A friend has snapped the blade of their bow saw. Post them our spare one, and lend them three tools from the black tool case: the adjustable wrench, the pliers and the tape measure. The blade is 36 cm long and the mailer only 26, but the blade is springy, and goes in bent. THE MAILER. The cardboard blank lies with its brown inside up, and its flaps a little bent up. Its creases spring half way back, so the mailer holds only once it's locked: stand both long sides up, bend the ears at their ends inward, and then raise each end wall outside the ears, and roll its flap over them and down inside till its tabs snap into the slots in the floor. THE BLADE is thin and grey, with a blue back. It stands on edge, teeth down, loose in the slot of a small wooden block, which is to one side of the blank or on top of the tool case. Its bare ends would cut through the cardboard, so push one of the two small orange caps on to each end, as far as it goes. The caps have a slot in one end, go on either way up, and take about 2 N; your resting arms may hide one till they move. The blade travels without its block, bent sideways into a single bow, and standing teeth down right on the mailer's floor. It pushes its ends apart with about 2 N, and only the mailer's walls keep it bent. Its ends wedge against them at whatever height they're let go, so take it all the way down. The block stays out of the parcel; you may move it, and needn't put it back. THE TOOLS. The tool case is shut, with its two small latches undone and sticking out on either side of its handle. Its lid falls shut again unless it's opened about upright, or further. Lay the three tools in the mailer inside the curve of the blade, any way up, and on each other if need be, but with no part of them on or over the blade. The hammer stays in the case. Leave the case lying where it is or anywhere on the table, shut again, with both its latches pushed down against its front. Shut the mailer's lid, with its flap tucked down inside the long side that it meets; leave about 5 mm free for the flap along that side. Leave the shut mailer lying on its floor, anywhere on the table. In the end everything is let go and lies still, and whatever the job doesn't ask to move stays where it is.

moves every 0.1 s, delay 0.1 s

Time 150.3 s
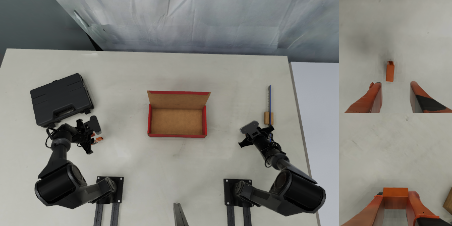C572 R595738305498578562585468543024 L412732290518598502543494410032

R474499509509499522500
R481498506507499516500
R484498505506499514500
R486498505505499514500
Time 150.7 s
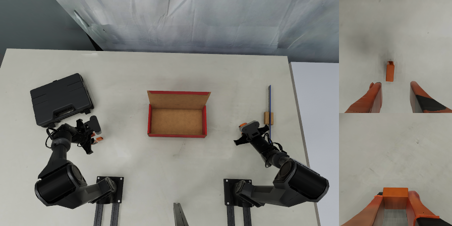C572 R588738308483571569589482541024 L412732290518598502543494410032

R487498505505500513500
R489497505505500511500
R491496506505500511500
R493496506505500512500
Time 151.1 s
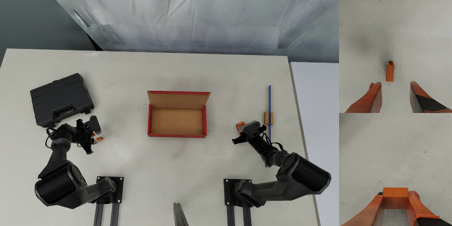C572 R585738309475565572591491540024 L412732290518598502543494410032

R493495507506500513500
R494495507506500511500
R496495506504500507500
R498496504503500503500
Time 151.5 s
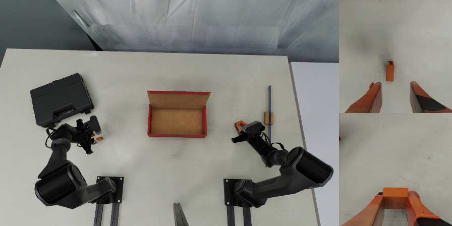C572 R583738311468558575592501539024 L412732290518598502543494410032

R499496502
R499497502
R499497501
R499498501
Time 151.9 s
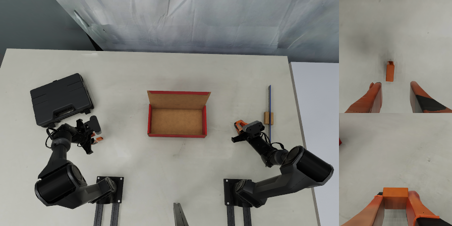C572 R583738311467557576592502539024 L412732290518598502543494410032

R499498501
R499498501
R499498501
R499497501
R499497501
R499498501
R499498501
R499498501
R499506501503499502500
R499515501506499503500
R500516501506499502500
R501512502505500500500
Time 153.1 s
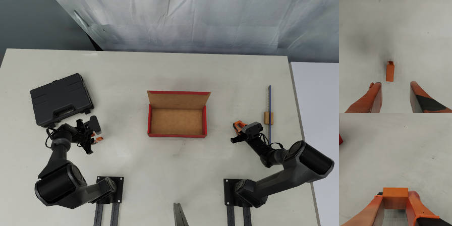C572 R582742311464553577592504540024 L412732290518598502543494410032

R501505501
hold
R501499501501500499527
R500499501501500499527
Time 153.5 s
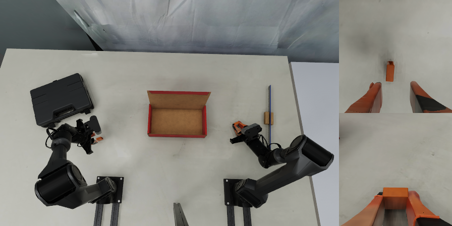C572 R583743311465552578592503539034 L412732290518598502543494410032

R500499500500500499516
hold
hold
hold
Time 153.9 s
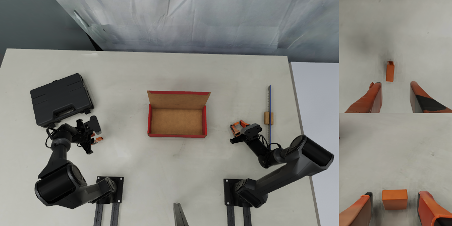C572 R583743311465552578592503539050 L412732290518598502543494410032

hold
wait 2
R504479490
R509460480
R512474479495504497494
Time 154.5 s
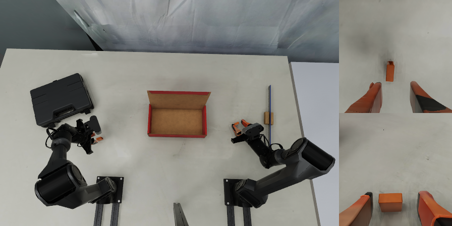C572 R585736310467551580592499538050 L412732290518598502543494410032

R511500482489507492494
R516516488486509488488
R522518492486511485488
R527515494486511484488
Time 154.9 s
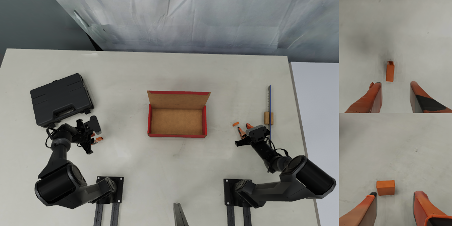C572 R590737306480563575595493531035 L412732290518598502543494410032

R529512494486511484494
R531508494486512485500
R533503497487512485500
R534499498486513487500
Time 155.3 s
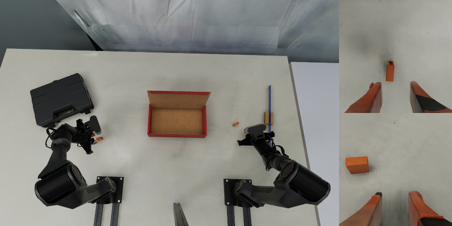C572 R599740303501576565596480521029 L412732290518598502543494410032

R533496497485514489500
R531492497484515492500
R528490496484516494500
R523488497484517498500
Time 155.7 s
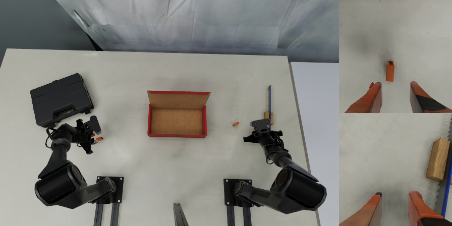C572 R609738303520585549595472510029 L412732290518598502543494410032

R519487498483516501500
R513487501482515506500
R510488502482514509500
R511492503482512512500
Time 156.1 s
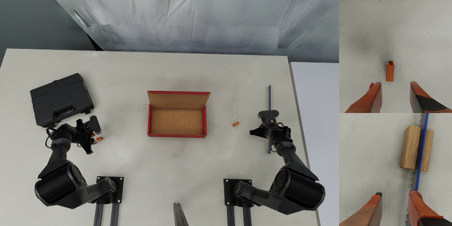C572 R616733304524593529597475497029 L412732290518598502543494410032

R512495504483511513500
R508498503488507510500
R509501501492505508500
R511504500494504506500
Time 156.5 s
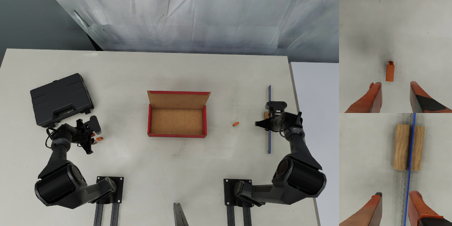C572 R618731306516598514598485491029 L412732290518598502543494410032

R512504501494504506500
R511503501495503505500
R510503501495503505500
R509503501496502504500
